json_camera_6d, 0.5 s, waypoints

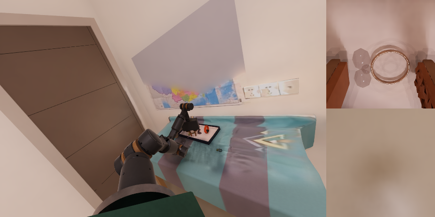R 717 722 -129, 80 50 33, 22 26 -94, 72. L 260 225 951, 39 86 31, 84 -20 -50, 30. Base. Head 77 37. Camera 609, -38 -87 -31
{"right": {"position": [0.717, 0.722, -0.129], "rotation": [0.557, -0.824, -0.103, 0.218, 0.265, -0.939], "gripper": 0.072}, "left": {"position": [0.260, 0.225, 0.951], "rotation": [0.366, -0.459, 0.809, 0.844, -0.202, -0.497], "gripper": 0.030}, "base": [0.000, 0.000, 0.000], "head": [1.344, 0.645]}

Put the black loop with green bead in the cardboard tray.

{"right": {"position": [0.717, 0.722, -0.129], "rotation": [0.556, -0.825, -0.103, 0.219, 0.265, -0.939], "gripper": 0.072}, "left": {"position": [0.249, 0.205, 0.943], "rotation": [0.366, -0.462, 0.808, 0.843, -0.202, -0.498], "gripper": 0.036}, "base": [0.000, 0.000, 0.000], "head": [1.340, 0.646]}
